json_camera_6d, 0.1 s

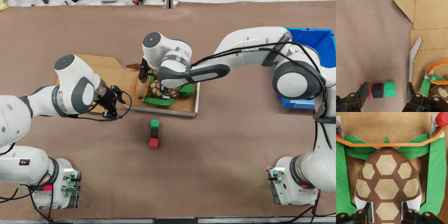R -4 -126 1093, 15 38 92, 12 -93 36, 47. L -201 -11 961, 34 38 86, 14 -92 36, 63. Camera 1036, 0 -36 -93
{"right": {"position": [-0.004, -0.126, 1.093], "rotation": [-0.982, -0.057, 0.182, 0.120, -0.925, 0.360], "gripper": 0.047}, "left": {"position": [-0.201, -0.011, 0.961], "rotation": [-0.929, 0.001, 0.371, 0.141, -0.924, 0.355], "gripper": 0.063}}

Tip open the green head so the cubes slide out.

{"right": {"position": [-0.002, -0.121, 1.104], "rotation": [-0.982, -0.055, 0.178, 0.116, -0.928, 0.353], "gripper": 0.006}, "left": {"position": [-0.201, -0.011, 0.961], "rotation": [-0.928, 0.001, 0.371, 0.141, -0.924, 0.356], "gripper": 0.064}}
